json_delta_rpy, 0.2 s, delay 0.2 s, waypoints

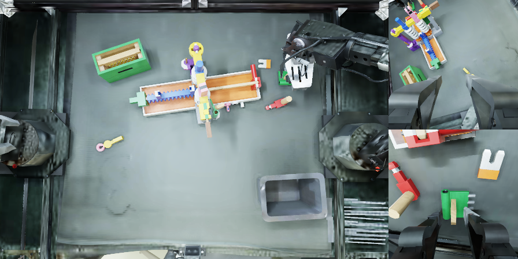R 209 -287 33, -10 -26 -96, 99 2 -11, 32. L 11 308 320, 0 -68 -73, -92 29 -27, 32. Camera -5 -7 717, 7 1 -100, 1 -100 0

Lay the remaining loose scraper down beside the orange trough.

{"right": {"position": {"x": -0.9, "y": -2.0, "z": -3.8}, "rotation": {"roll": 0.4, "pitch": 0.0, "yaw": 0.4}, "grip": 0.51}, "left": {"position": {"x": -0.4, "y": -0.3, "z": -0.7}, "rotation": {"roll": 0.0, "pitch": -0.2, "yaw": 0.1}}}
